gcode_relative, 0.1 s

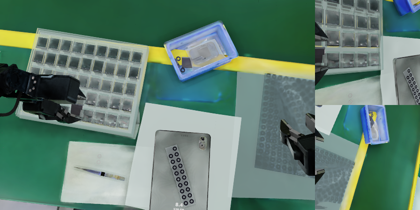R 324 -221 155, 60 22 -77, 34 -94 0, 44. L 328 240 55, 0 -50 -86, -100 6 -3, 39. Camera 160 36 912, 22 3 -97, 12 -99 0

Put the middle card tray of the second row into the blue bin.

T2 G91 G1 X0.0 Y0.0 Z0.0 A0.0 B0.0 C0.0 S40.0
